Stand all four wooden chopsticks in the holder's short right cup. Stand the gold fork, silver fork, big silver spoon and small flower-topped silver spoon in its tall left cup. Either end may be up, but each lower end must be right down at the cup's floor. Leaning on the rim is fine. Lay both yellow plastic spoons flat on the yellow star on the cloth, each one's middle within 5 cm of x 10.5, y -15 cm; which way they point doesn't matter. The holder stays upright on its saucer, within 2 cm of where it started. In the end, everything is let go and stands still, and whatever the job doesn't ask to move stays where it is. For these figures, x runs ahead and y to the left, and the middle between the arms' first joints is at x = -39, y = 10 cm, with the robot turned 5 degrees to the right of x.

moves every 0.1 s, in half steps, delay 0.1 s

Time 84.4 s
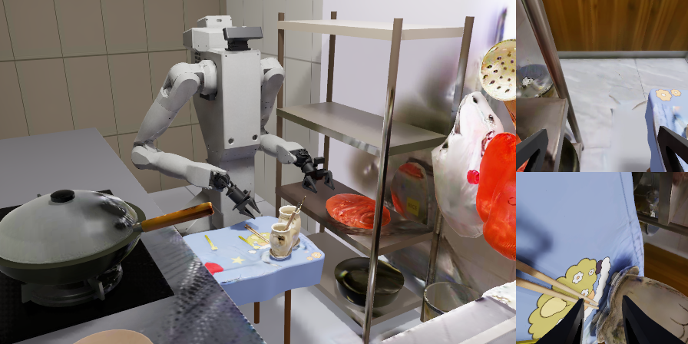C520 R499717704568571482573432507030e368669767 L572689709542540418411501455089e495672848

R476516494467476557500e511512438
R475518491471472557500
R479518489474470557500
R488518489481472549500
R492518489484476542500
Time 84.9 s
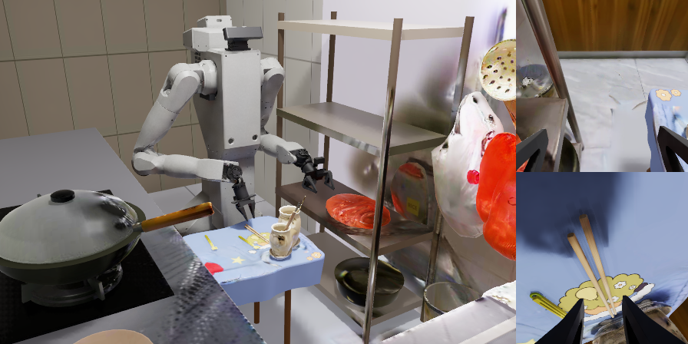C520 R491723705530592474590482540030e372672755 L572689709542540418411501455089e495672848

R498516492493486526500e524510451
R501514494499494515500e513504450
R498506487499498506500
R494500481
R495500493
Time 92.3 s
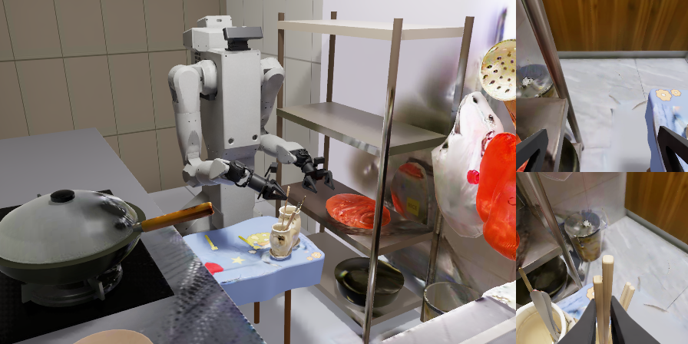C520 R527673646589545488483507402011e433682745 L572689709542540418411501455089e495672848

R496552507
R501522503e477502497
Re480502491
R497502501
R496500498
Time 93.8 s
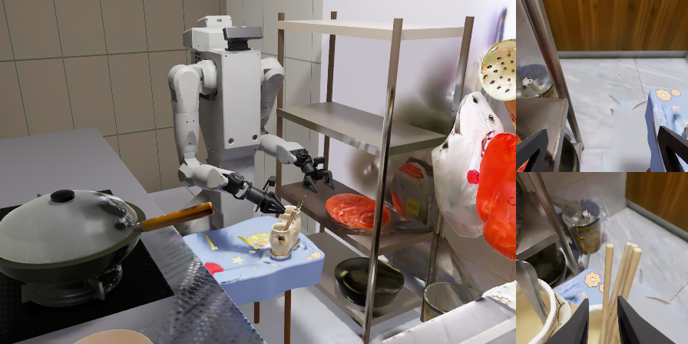C520 R525684647588546488482508402023e428682748 L572689709542540418411501455089e495672848

R485492503497500489500
R475492509491502475500
R466502516486504467500e462504554
R457520529482508457500e450502576
R443532538476508451500
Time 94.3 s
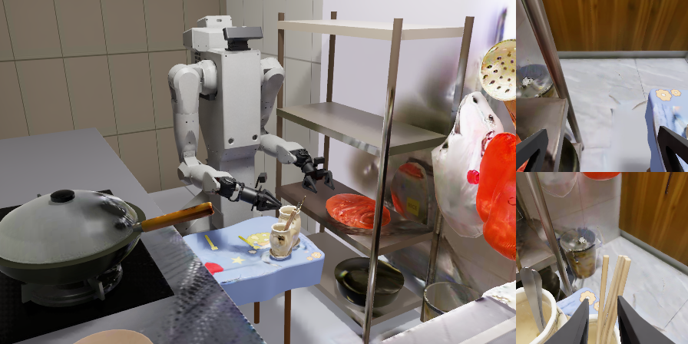C520 R521678648596524482482501402023e426683756 L572689709542540418411501455089e495672848

R426552540487516448500
R429556548497516442500e467490582
R439558551525518450500e461488572
R441564546545514463500
R445552530558514477500
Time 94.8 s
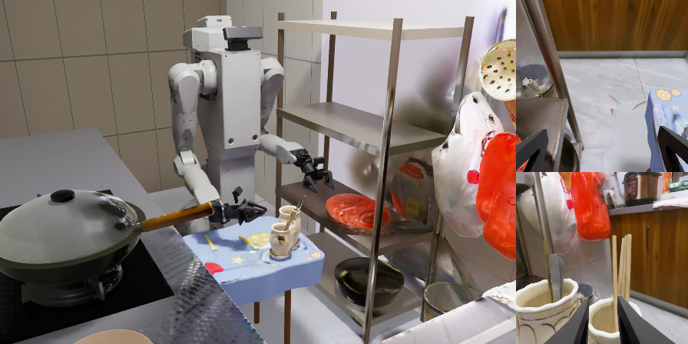C520 R505689658593480468470513405023e417681775 L572689709542540418411501455089e495672848

R464544528566512488500e465482561
R482530529567508497500e447484549
R476530528565502505500
R467534514564504516500
R480532521564502521500e473490524
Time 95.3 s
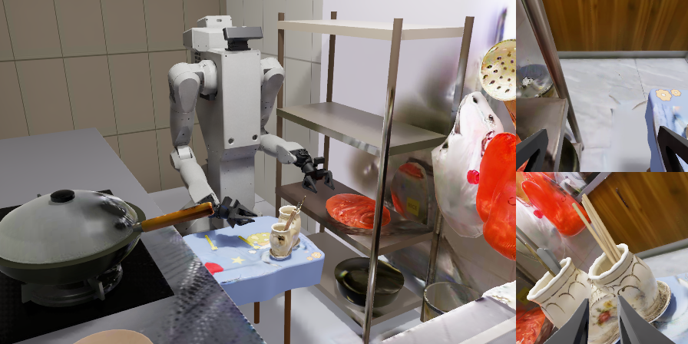C520 R496700663588501452462564433023e411677788 L572689709542540418411501455089e495672848

R490530527557502529500e473494513
R487534529549498540500
R478542524532500554500
R484542525518500560500e489502492
R495538527498498558500e459502483
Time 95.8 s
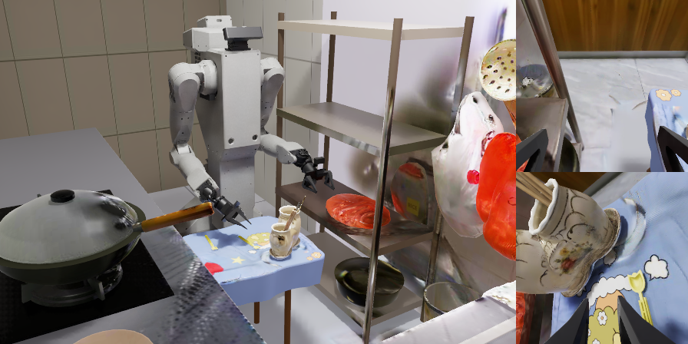C520 R491712669574553459433567466023e409676792 L572689709542540418411501455089e495672848

R490536522484494559500
R478540511475496559500
R485534510472496553500e456500481
R497530514475496543500e460502476
R491532509478496541500
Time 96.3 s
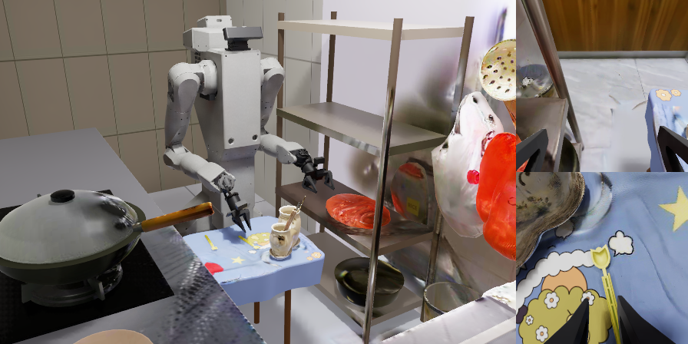C520 R490720675542575449412521458023e403676789 L572689709542540418411501455089e495672848

R483524493484500530500
R499514497491498516500
R503508499496498507500e489504483
R499504497e489502487
R497502494
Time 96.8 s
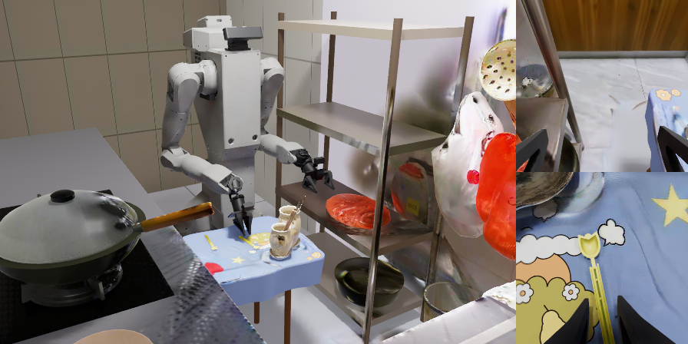C520 R489725675528577442410500456023e400676786 L572689709542540418411501455089e495672848

R496502498
R498500499
hold
R503506499500498500500
R504512500500496500500
R504526502500494500500
R502538501
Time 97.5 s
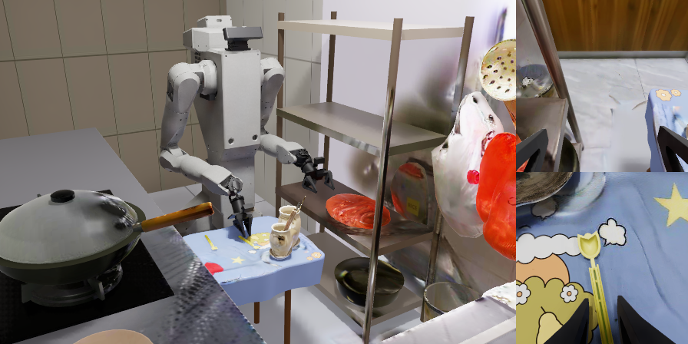C520 R489727675529577443411500454023e398677785 L572689709542540418411501455089e495672848

R499534502
R499524502e485502481
R502510501e484502483
hold
R497500496500498500495
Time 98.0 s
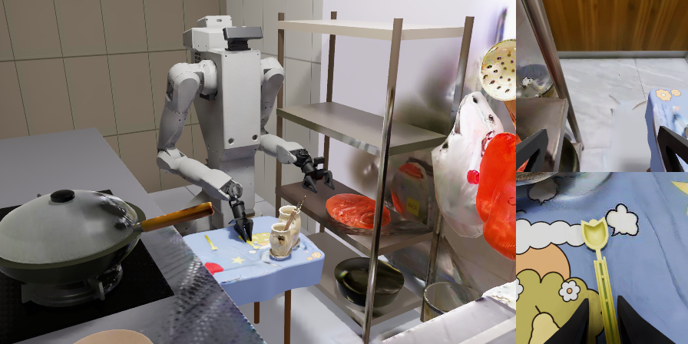C520 R490732675530577443412500452023e396677782 L572689709542540418411501455089e495672848

R500502500500498500495
R500500500500500500490
R500500500500500500491
R502500501500500500492
R500500500500500500495
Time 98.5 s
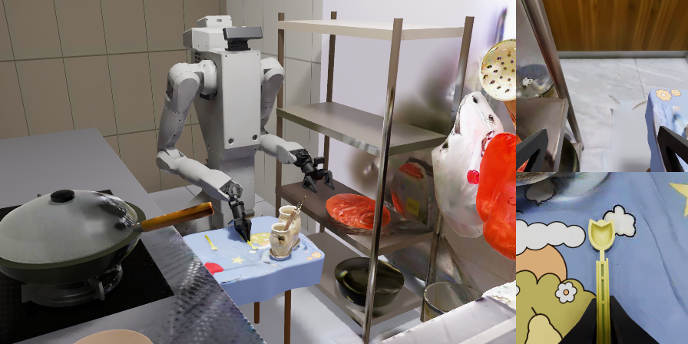C520 R489733675530577443412500452010e395677781 L572689709542540418411501455089e495672848

R500500500500500500495
R500500500500500500495
R500500500500500500495
R500494500500500500505
R500488500
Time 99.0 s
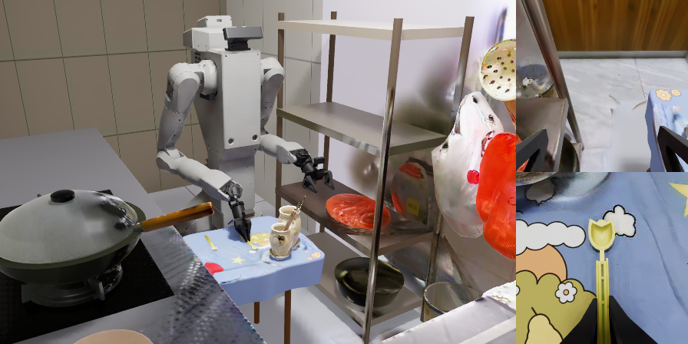C520 R489733675530577443412500452009e395677781 L572689709542540418411501455089e495672848

R500478500
R499470502
R500472500
R497482501
R496494503e489500492
